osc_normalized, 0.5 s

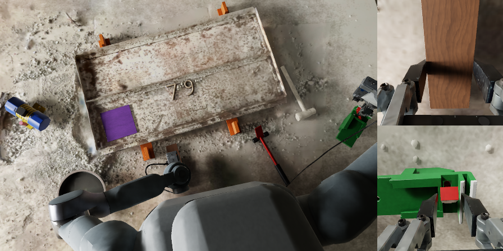R 241 -729 112, -11 -11 -99, 68 -73 1, 30. L 142 82 18, 0 0 -100, 7 -100 0, 50. Camera 140 43 1331, 16 -3 -99, -21 -98 0

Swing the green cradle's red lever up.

[0.000, 0.002, -0.002, -0.353, 0.376, -0.006, 0.41, 0.000, 0.000, 0.000, 0.000, 0.000, 0.000, 0.83]
